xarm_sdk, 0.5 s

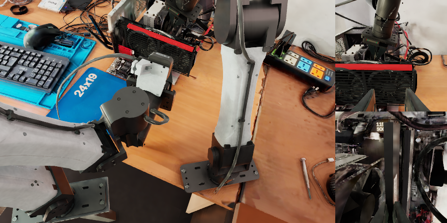R 481 -167 101, 26 19 -95, -53 -79 -30, 8. L 225 -77 189, 87 -50 -1, -50 -87 -1, 29. Camera -93 1 564, 47 -15 -87, -19 -98 7
right.set_servo_cartesian([481.2, -167.4, 101.5, -162.2, -6.3, -35.6])
right.set_gripper_position(65)
left.set_servo_cartesian([224.9, -77.4, 189.5, -130.9, -88.9, -79.1])
left.set_gripper_position(252)

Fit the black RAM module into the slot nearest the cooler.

right.set_servo_cartesian([478.5, -166.6, 79.2, -162.2, -4.7, -35.6])
right.set_gripper_position(0)
left.set_servo_cartesian([224.6, -77.6, 189.6, -132.8, -88.7, -77.2])
left.set_gripper_position(260)
